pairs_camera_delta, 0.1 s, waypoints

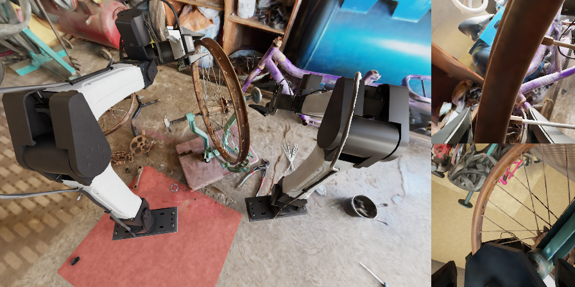R 150 -181 580, -94 -26 23, -26 96 3, 74. L -40 -301 461, 92 -33 20, 24 90 37, 46. Camera 790, 0 -51 -86

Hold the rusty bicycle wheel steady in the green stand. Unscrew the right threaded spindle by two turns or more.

R: position x=-2 y=-5 z=-4 rotation rx=+3.5 ry=+0.4 rz=-1.5 grip=-23 | L: position x=-2 y=-2 z=+4 rotation rx=-0.3 ry=-0.7 rz=-0.9 grip=-45
